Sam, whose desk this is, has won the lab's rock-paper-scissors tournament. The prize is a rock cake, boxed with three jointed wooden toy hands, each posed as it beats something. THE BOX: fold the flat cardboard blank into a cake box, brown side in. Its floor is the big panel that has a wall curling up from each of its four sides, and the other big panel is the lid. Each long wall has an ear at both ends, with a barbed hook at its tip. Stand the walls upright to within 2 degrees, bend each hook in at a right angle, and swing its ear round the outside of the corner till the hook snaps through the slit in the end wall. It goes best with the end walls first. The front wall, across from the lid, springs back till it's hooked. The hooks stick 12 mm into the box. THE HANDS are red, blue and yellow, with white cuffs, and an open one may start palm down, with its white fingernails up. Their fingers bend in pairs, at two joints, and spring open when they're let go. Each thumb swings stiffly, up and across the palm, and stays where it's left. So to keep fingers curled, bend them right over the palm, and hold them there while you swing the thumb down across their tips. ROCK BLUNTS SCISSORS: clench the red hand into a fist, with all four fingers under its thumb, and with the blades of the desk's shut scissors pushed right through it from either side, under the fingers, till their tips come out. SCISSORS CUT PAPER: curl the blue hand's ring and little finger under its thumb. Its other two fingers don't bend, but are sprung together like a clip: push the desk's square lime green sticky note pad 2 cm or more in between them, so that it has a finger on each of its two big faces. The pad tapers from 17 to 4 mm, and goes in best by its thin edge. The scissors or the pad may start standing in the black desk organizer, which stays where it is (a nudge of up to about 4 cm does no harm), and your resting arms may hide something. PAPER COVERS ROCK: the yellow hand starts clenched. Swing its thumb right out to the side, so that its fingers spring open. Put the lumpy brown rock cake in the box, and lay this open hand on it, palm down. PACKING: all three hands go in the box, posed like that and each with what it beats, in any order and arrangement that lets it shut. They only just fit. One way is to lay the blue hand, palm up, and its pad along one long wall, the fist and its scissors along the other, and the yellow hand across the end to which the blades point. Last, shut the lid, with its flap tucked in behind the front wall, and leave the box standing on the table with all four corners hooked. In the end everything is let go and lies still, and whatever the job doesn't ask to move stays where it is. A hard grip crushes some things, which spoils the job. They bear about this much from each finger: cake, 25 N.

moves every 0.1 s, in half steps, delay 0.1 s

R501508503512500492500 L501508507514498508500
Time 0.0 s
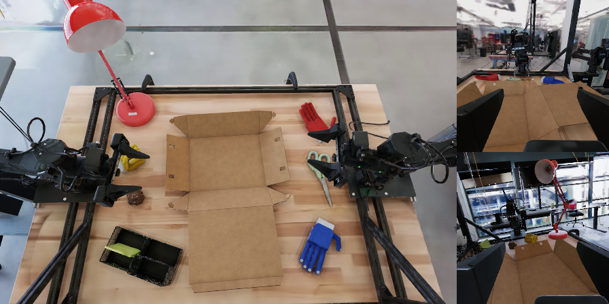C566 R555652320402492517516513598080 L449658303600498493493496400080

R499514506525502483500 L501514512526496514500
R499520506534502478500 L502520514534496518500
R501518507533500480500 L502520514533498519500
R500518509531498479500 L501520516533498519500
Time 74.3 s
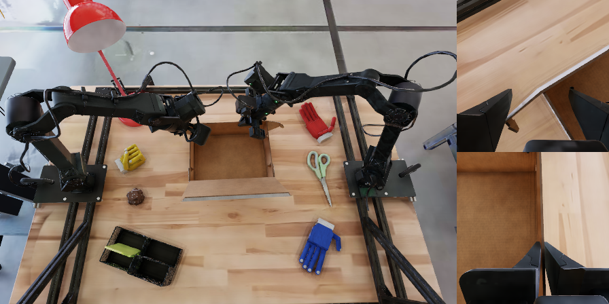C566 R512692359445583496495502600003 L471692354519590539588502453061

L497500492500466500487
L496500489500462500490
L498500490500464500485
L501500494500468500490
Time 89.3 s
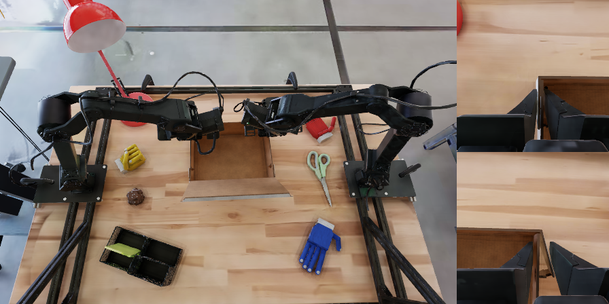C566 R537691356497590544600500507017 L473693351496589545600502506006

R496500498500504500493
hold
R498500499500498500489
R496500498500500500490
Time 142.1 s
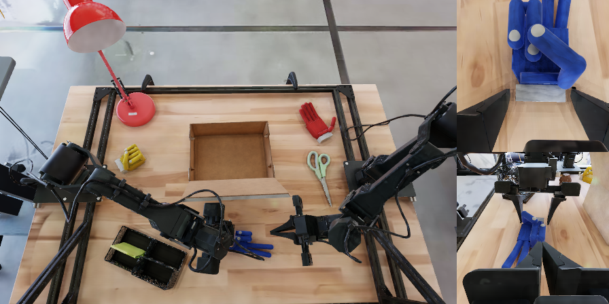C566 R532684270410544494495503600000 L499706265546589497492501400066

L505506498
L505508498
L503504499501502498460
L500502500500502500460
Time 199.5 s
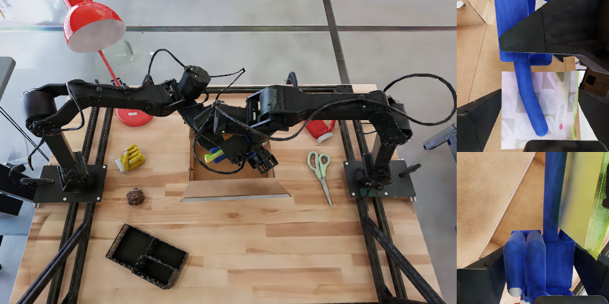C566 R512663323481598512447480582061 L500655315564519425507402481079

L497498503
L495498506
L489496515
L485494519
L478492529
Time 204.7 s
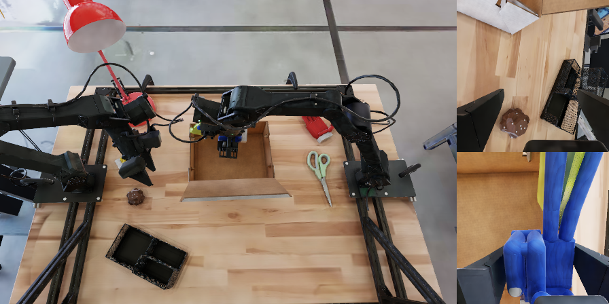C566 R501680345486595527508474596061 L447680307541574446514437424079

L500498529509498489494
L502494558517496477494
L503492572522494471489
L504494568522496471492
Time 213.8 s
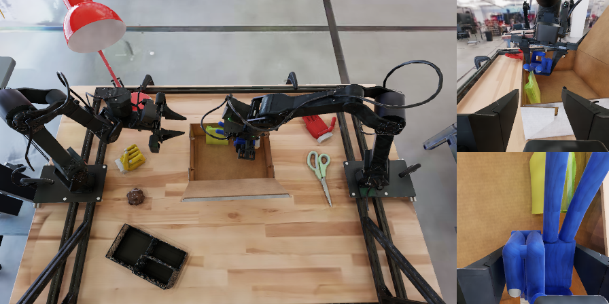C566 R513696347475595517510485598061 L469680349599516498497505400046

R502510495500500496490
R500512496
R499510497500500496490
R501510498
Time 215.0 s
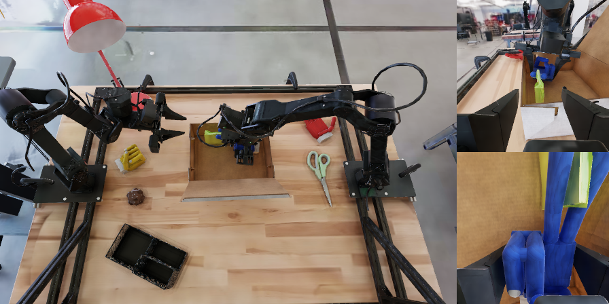C566 R513701345481596518509484598060 L469680349599516498497505400046

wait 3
R495508502504502495490
R488514501508502493490
R484514501510502493490
R483512503509502495490
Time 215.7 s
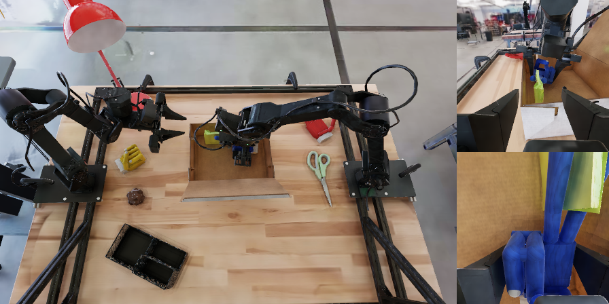C566 R512703345484596521509480598060 L469680349599516498497505400046

R482506501506502496490
R483504499
R487502499
R487502500
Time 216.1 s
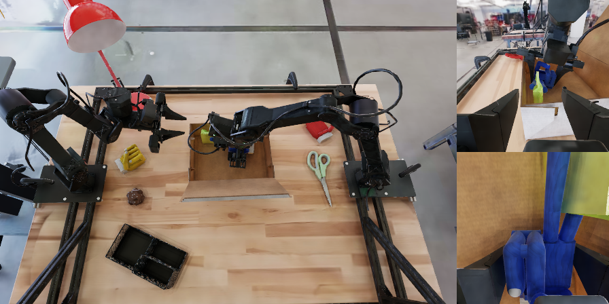C566 R509704346486596525510476597060 L469680349599516498497505400046

R487502499501500498490
R486502498
R492502498
R492502498
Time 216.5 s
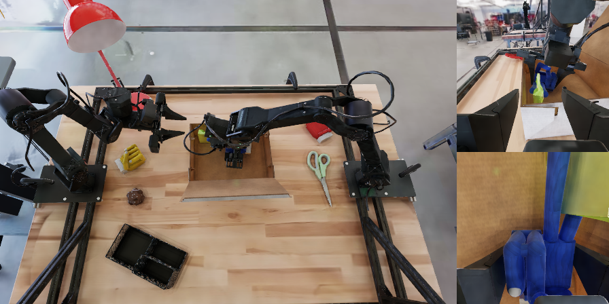C566 R507704346487596525510476597060 L469680349599516498497505400046

R491502500503502499490
R489502499
R490502498
R494502499
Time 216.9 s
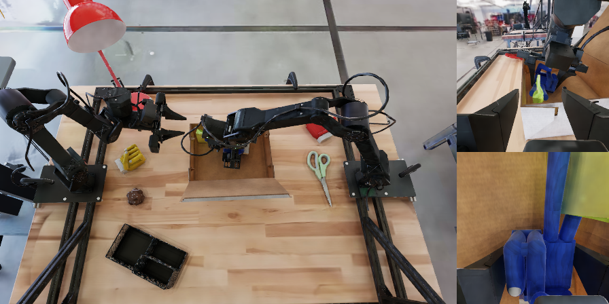C566 R505704346487596527510475596060 L469680349599516498497505400046

R494500499
R492502498
R490502498
R492502498
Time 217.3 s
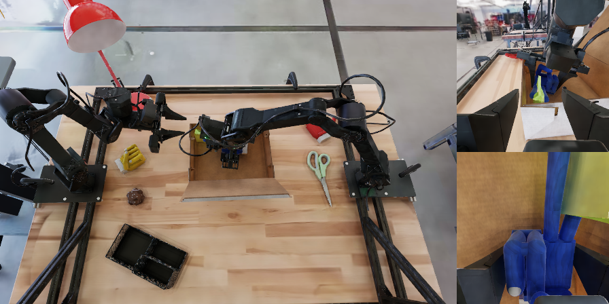C566 R503704346487596527510475596060 L469680349599516498497505400046

R492504498
R494504499
R492502498
R492502498
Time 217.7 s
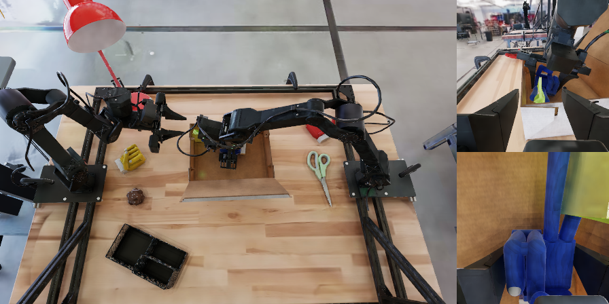C566 R502704345487596527510475596060 L469680349599516498497505400046

R494504499
R496504498
hold
R500504500
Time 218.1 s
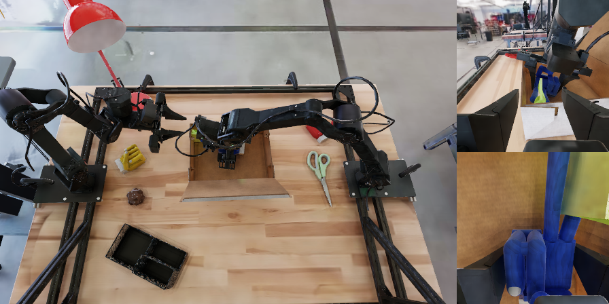C566 R501704345487596527510475596060 L469680349599516498497505400046

hold
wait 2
R500502500501500498514
R500502500501500498508
R500502500500500500507
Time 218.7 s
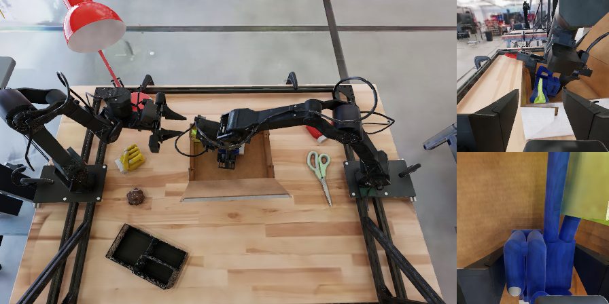C566 R501704346488595527510474596065 L469680349599516498497505400046

R503502497
hold
hold
R502494496
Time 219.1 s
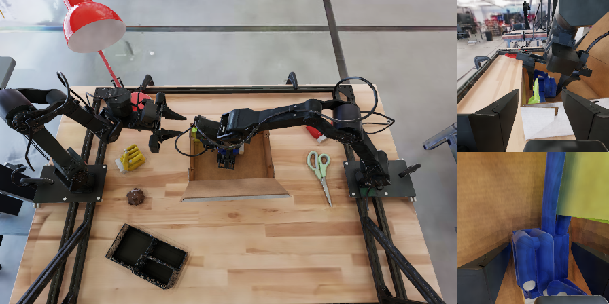C566 R501704346487595527511474596068 L469680349599516498497505400046

R502488495
R503478493
R502470495
R500474496
R500474500
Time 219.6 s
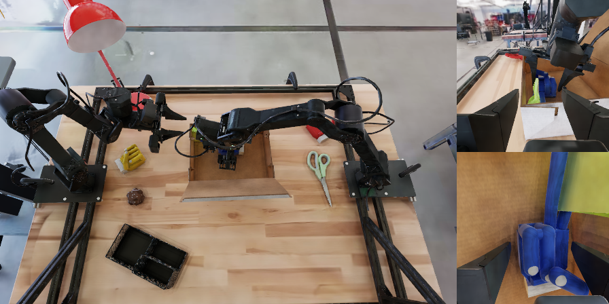C566 R502701344488596526510475596068 L469680349599516498497505400046

R499470502
R499462502
R499464502
R499464502
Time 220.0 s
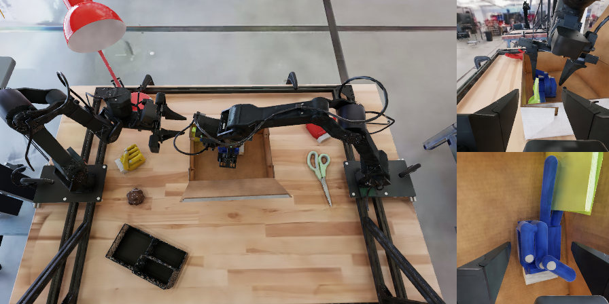C566 R502696343488596526510475596068 L469680349599516498497505400046

R499464502
R499476502
R499476502
R498470504
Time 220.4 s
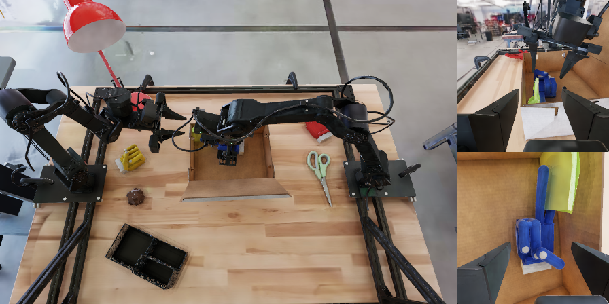C566 R502691343488596526510475596068 L469680349599516498497505400046

R498464504
R499464502
R499464502
R498464504
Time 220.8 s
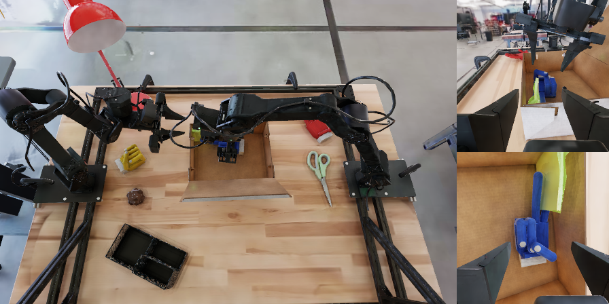C566 R501686343488596526510475596068 L469680349599516498497505400046

R499470502
R500482500
R499492502
R498494504
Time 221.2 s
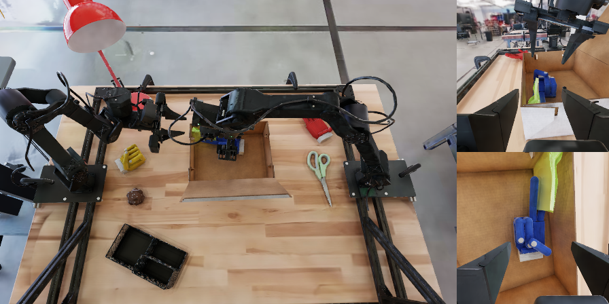C566 R501682343488596526510475596068 L469680349599516498497505400046

R499496502
R501496503
R501496503
R499496502
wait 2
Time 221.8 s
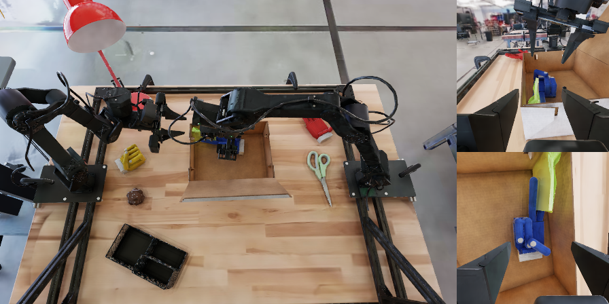C566 R501681344488596527510475596068 L469680349599516498497505400046

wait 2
R517498510496506498500
R562498533488520492500
R615494552480536486500
R654492553474550484500
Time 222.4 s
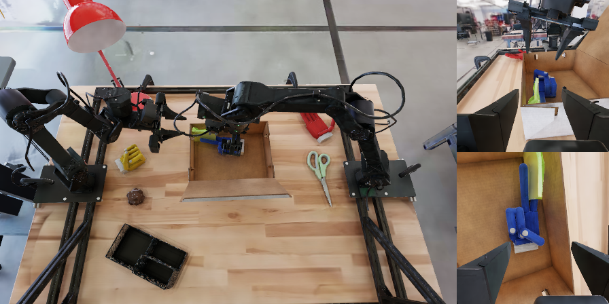C566 R506681346491596525515477596068 L469680349599516498497505400046

R664494540473554483500
R643496519475548487500
R594496506484532493500
R539498500493512497500
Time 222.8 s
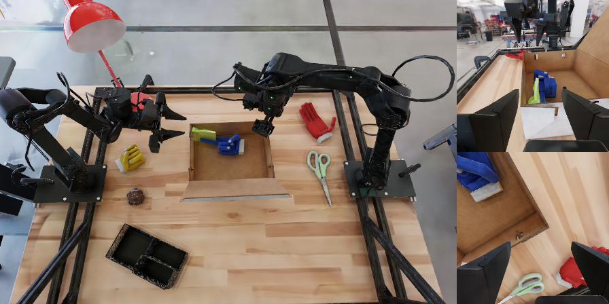C566 R538679355508599506549490587068 L469680349599516498497505400046

R507498499
hold
hold
hold
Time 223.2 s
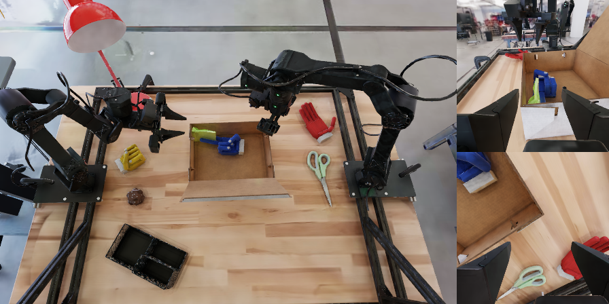C566 R541678355509599504551492586068 L469680349599516498497505400046

hold
R510504507499504502500
R533512524498514504500
R566526543498526504500
R595536552498536505500
R618546550495544506500
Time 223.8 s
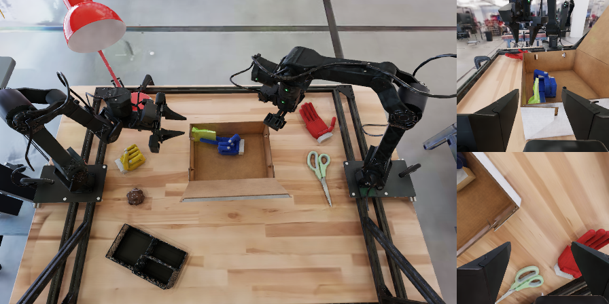C566 R550682361508600502562494579068 L469680349599516498497505400046

R628550538496546509500
R625552520497544507500
R609550506497540507500
R586540495498532505500
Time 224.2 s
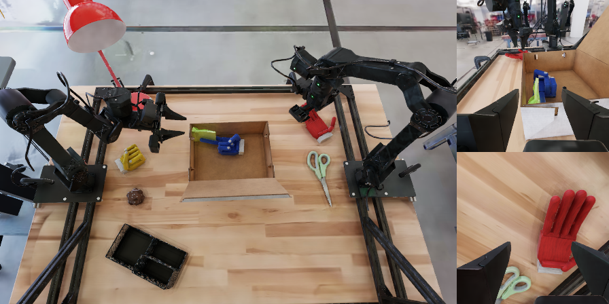C566 R575691367503600498583499556068 L469680349599516498497505400046

R552526493500520504500
R521510497501508503500
hold
hold
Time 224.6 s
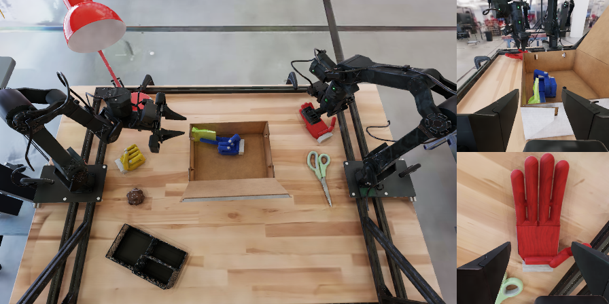C566 R584696366500600497589502545068 L469680349599516498497505400046

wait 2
L482496476502502514506
L464494453502504529506
L471500463502504525500
L471500463502502525507
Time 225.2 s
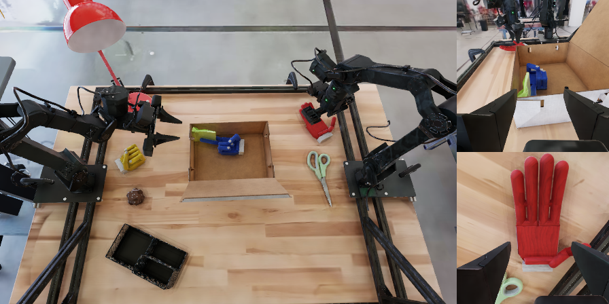C566 R584696366500600497589502545068 L464679344596528496494505400050

L464492455505504528506
L469502462502504525500
L468504464503502523507
L464500455503502528507
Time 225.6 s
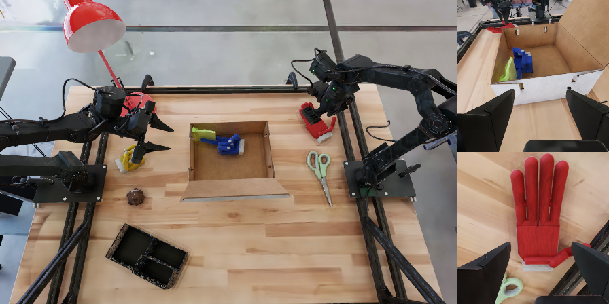C566 R584695366499600498589502545068 L458678336590543494491506401057

L469506462502504525505
L468508464503504523507
L461508456505504527507
L466510463503502523500
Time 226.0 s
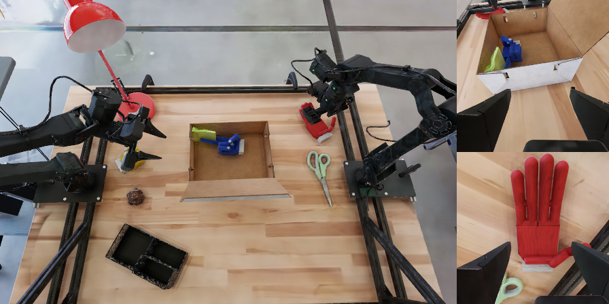C566 R584695366499600498589502545068 L451679328581558493487506401066

L466514463502502525507
L463514457503504528506
L466514463503504523500
L464518464503502523500
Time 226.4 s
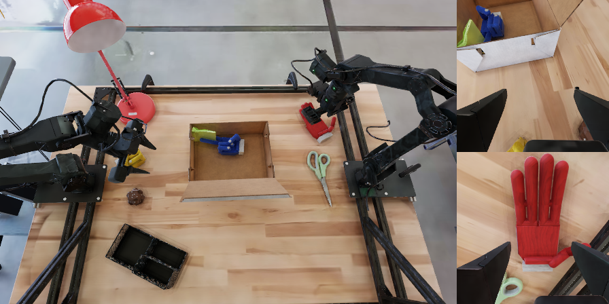C566 R584695366499600498589502545068 L444682319568573492484505401073

L461518456504502526500
L464520459502502525500
L464522464503502523500
L463522461503504523500
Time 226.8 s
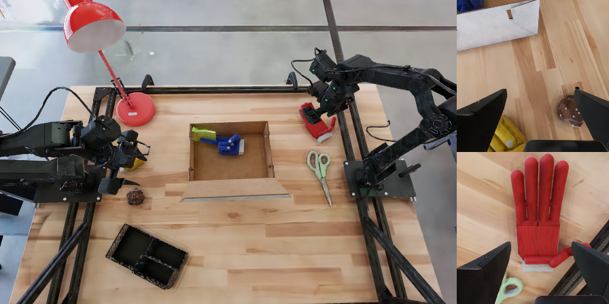C566 R584695366499600498589502545068 L437686311555583492481503402073

L463524461503504523500
L481514480502500514500
L483512484501500512500
L482514481501502512500
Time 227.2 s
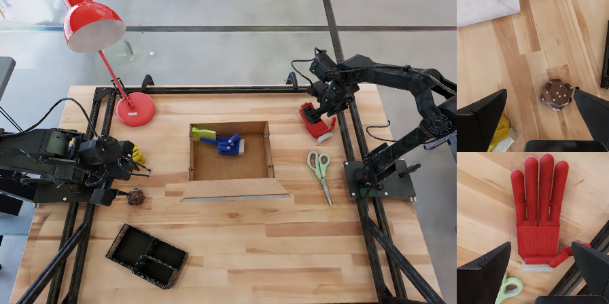C566 R584695366499600498589502545068 L431689305545589493479503402073

L481514480501502512500
L484512486500500509500
L488510488501500507500
L492508490502500505500
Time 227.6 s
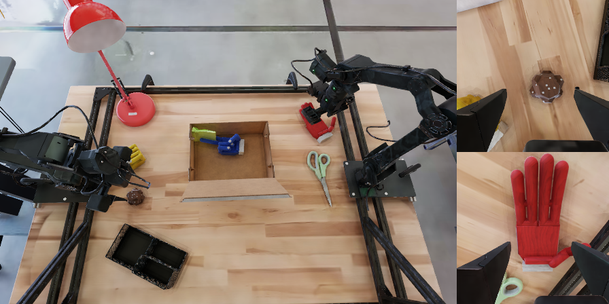C566 R584695366499600498589502545068 L428691302539592493478501403073

L493508492502500505500
L494506495
L492506494500502504500
L492506494
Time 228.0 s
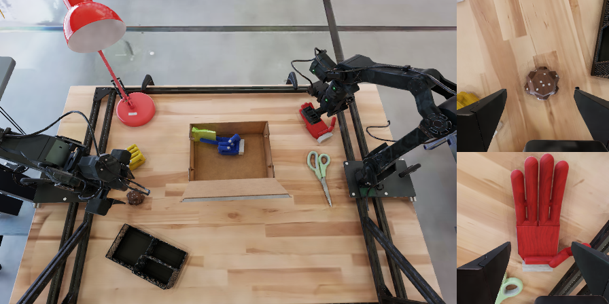C566 R584695366499600498589502545068 L426692300536593493477502403073

L494504493500500504500
L495504496
hold
hold
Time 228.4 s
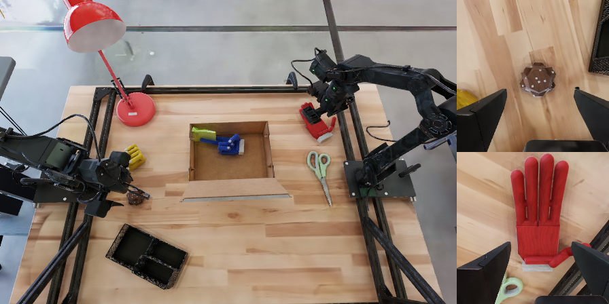C566 R584695366499600498589502545068 L425693299533594493477501403073

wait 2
L507520499
L512538497
L511540496
L510532498
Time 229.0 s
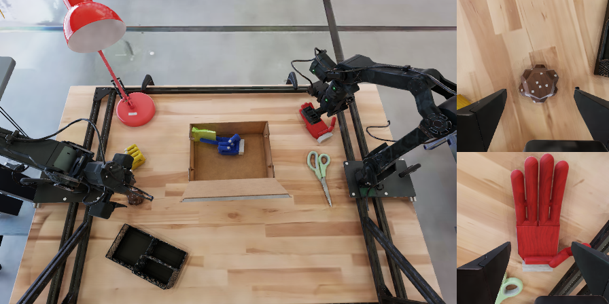C566 R584695366499600498589502545068 L426698299532594493477501403073

L508526497
L508522497
L505516498
L504508500
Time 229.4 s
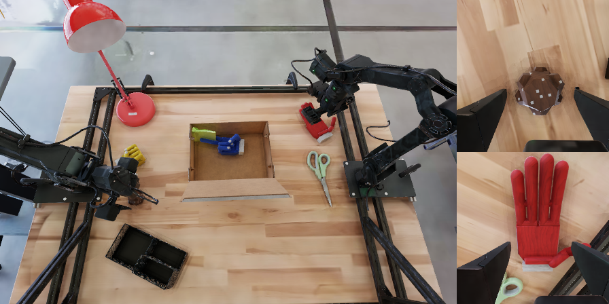C566 R584695366499600498589502545068 L428703298532595494477501403073

L503508499
L503510499
L503510499
L503510499
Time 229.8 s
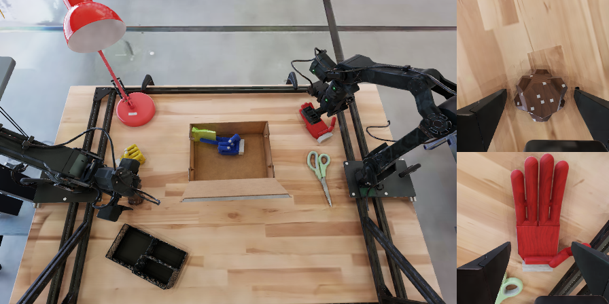C566 R584695366499600498589502545068 L428705298532595494477501403073

L503510499
L503508499
L503504499
hold
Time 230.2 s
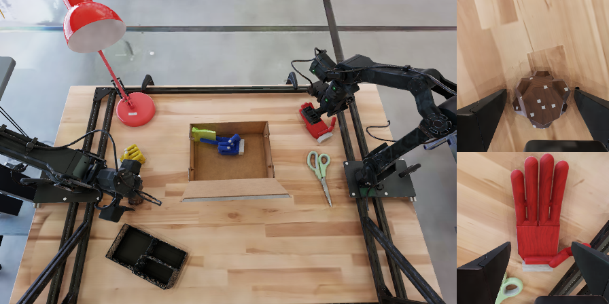C566 R584695366499600498589502545068 L429707298532595494477501403073

L500500500500500500495
L500498500500500500495
L500498500500500500492
L500500500500500500492
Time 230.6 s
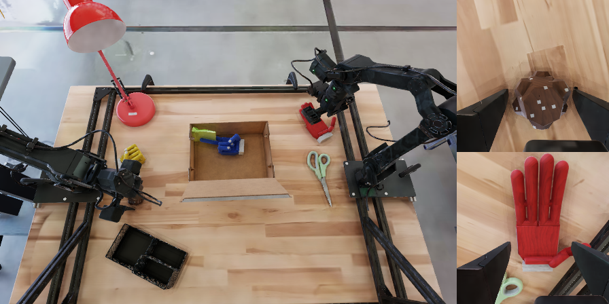C566 R584695366499600498589502545068 L429707298532595494477501403069

L503500499498500499492
L500500500500500500492
L498500499500500500492
L500500500500500500492
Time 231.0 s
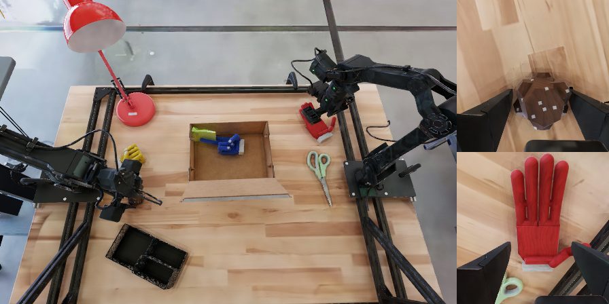C566 R584695366499600498589502545068 L429707298532595494477501403058

L500500500500500500492
L500500500500500500495
L500500500500500500495
L500500500500500500506
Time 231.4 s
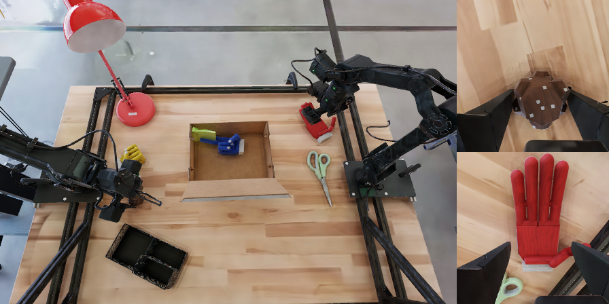C566 R584695366499600498589502545068 L429707298532595494477501403056

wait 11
R497510501500500500510
R496518500500500500510
R497522501500500500506
R497520501
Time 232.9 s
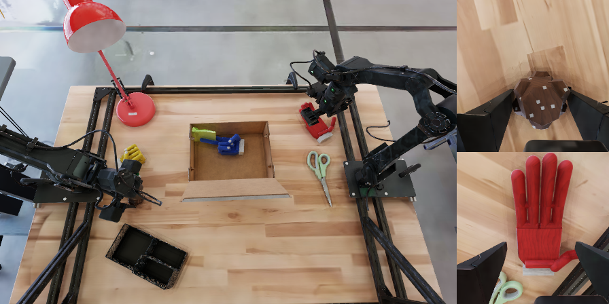C566 R584698366499600498589502546077 L429707298532595494477501403056

R497518501
R500514500
R500512500
R500512500
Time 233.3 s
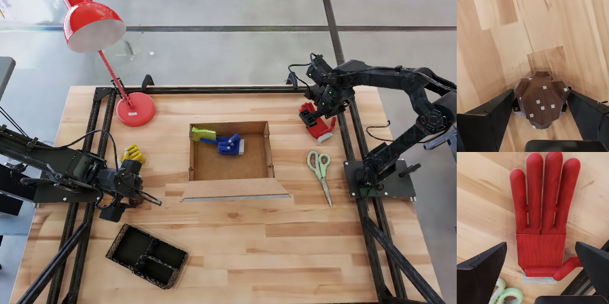C566 R583701367499600498589502546077 L429707298532595494477501403056

R500514500
R500512500
R500510500
R500510500
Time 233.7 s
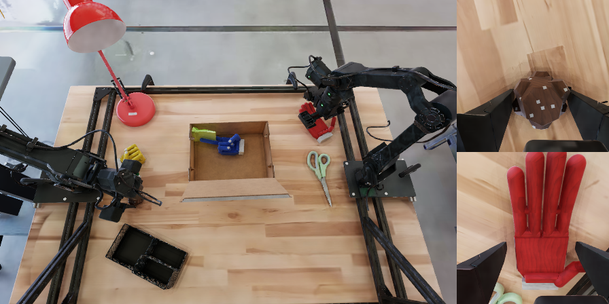C566 R583703367499600498589502546077 L429707298532595494477501403056

R500512500
R501510498
R501506498
R500506500
